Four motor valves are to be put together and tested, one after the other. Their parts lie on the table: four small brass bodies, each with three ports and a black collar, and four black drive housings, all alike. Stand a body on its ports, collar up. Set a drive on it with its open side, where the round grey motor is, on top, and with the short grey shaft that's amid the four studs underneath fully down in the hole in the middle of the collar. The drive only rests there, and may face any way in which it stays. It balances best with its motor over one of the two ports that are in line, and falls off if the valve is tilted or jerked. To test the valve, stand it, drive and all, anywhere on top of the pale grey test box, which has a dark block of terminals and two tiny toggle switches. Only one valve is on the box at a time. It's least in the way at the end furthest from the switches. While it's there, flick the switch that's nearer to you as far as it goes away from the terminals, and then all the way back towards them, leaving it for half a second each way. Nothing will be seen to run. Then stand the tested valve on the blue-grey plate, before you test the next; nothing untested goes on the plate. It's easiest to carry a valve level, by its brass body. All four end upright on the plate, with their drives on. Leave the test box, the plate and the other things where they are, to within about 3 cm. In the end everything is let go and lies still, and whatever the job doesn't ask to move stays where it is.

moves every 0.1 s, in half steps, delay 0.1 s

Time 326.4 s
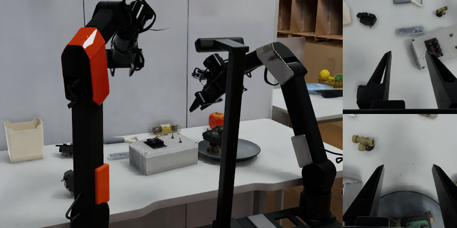C515 R517600626448570548571504571060 L459553550484565574598501521043

R454518488
R457520482498506498500
R454526478497512495500
R442532467497510495500
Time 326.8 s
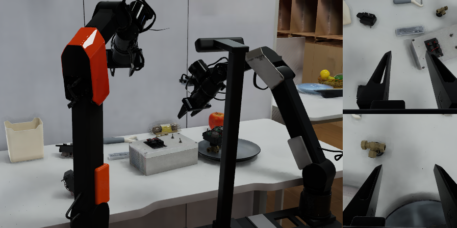C515 R508605624452573549575504566064 L459553550484565574598501521043

R455530474497506495500
R465520484500504498500
R467514493502506498500
R469512493500506498500
